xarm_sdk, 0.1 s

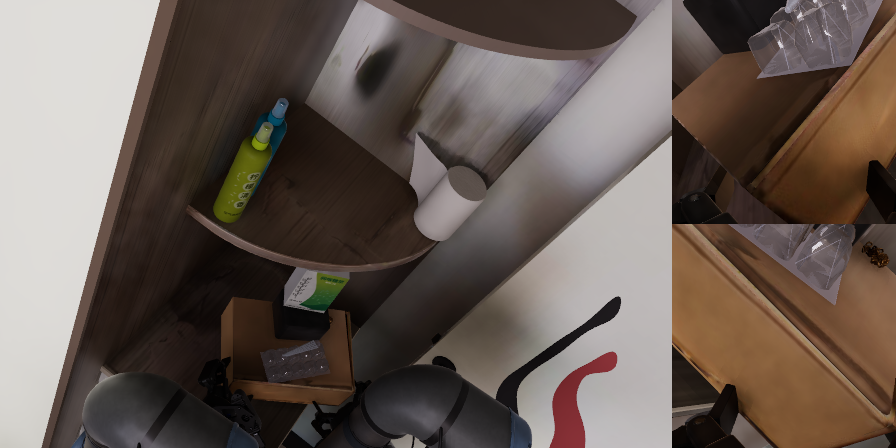R 379 -501 56, 88 7 -48, 35 -77 53, 88. L 419 -295 61, 73 -58 -37, -68 -53 -50, 88. Camera -125 197 1415, 51 -44 -74, -22 -90 38
right.set_servo_cartesian([379.1, -501.4, 55.7, 131.7, -44.3, 62.8])
right.set_gripper_position(850)
left.set_servo_cartesian([418.5, -295.2, 61.4, -126.3, -51.2, -98.8])
left.set_gripper_position(850)

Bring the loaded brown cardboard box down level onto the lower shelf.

right.set_servo_cartesian([395.5, -499.7, 51.7, 131.7, -44.5, 63.4])
right.set_gripper_position(847)
left.set_servo_cartesian([431.4, -301.0, 57.7, -126.2, -51.3, -99.8])
